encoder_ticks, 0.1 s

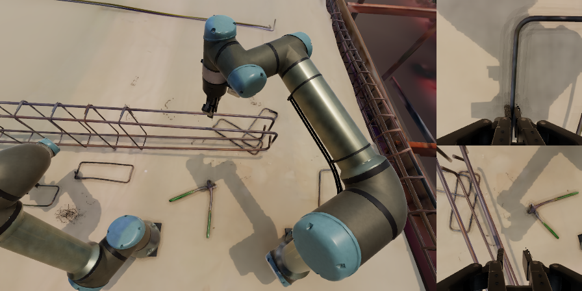R joints 121 -85 69 -78 -86 -38, 377 57 431, 1 9 -100, -94 34 2, 28. L joints 144 -66 110 -141 -86 -35, 216 914 33, 0 14 -99, -100 -1 0, 6. Camera -108 21 1030, 50 1 -86, 4 -100 1
3428,1086,2832,1158,1065,1617,28,3688,1298,3297,445,1072,1647,6

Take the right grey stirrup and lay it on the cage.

3428,1086,2832,1158,1065,1617,28,3688,1304,3298,438,1072,1647,0
